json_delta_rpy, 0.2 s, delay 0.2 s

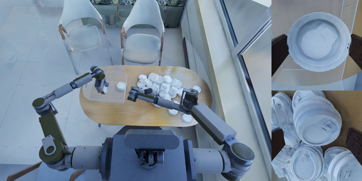R 491 -79 70, 15 -49 -86, -6 87 -50, 84. L 538 327 129, 0 -2 -100, -100 8 0, 79. Camera -18 35 1268, 43 2 -90, 3 -100 -1

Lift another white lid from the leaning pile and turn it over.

{"left": {"position": {"x": 6.3, "y": 22.9, "z": -19.2}, "rotation": {"roll": 0.4, "pitch": 0.0, "yaw": -0.1}, "grip": 0.47}}
